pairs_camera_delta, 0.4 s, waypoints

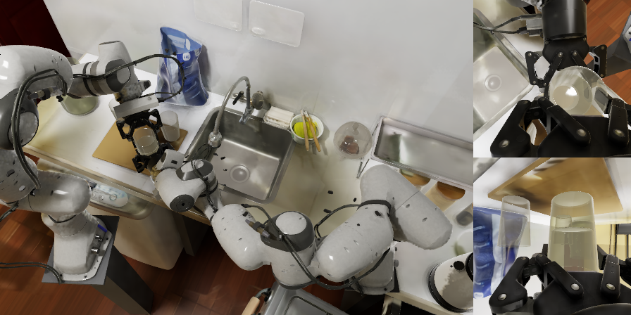R -315 -36 1321, -47 -50 73, -86 43 -27, 74. L -309 -52 1273, 19 84 51, -92 33 -21, 75. Camera 1222, 0 -53 -85

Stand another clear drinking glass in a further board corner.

R: position x=+6 y=+12 z=+18 rotation rx=-1.1 ry=+0.6 rz=+0.5 grip=-41 | L: position x=+7 y=-24 z=-40 rotation rx=-1.2 ry=+0.4 rz=+0.1 grip=-40
